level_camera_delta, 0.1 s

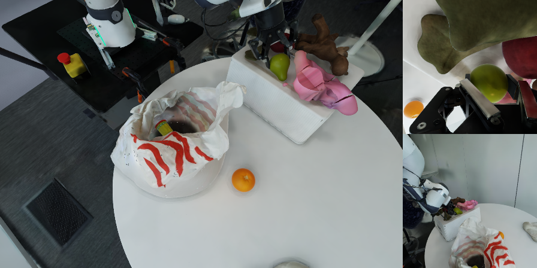R 243 425 477, 42 84 -34, 90 -34 27, 59. Camera 614, 0 89 45, 100 0 0

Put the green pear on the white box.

R498500501500499500516
